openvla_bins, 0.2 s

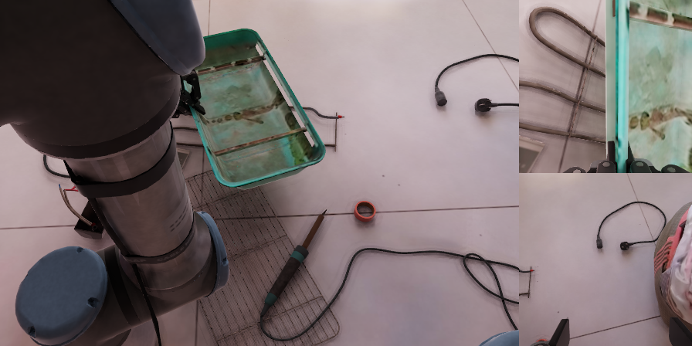R 428 -182 480, 9 11 99, 98 14 -10, 88. L -129 -131 852, 55 33 77, 77 -56 -31, 9. Camera 715, 0 -59 -81

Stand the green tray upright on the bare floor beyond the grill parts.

128 128 128 128 128 128 255 161 105 146 128 104 96 0
